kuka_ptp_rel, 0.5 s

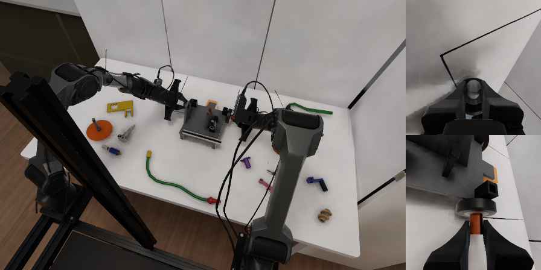R joints 3 129 -70 -85 -39 0, 469 -146 39, 45 65 -62, 83 -4 56, 20. L joints -18 128 -77 -83 17 -20, 482 75 36, 49 -49 -72, 82 -3 58, 20. Camera -159 -195 799, 55 16 -82, 29 -96 0

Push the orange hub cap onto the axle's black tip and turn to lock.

R: PTP_REL {A1 -0.63, A2 -0.04, A3 0.40, A4 0.92, A5 0.66, A6 -0.79}
R: GRIP(15.6)
L: PTP_REL {A1 1.30, A2 0.27, A3 -1.03, A4 7.62, A5 0.39, A6 -7.22}
L: GRIP(14.7)
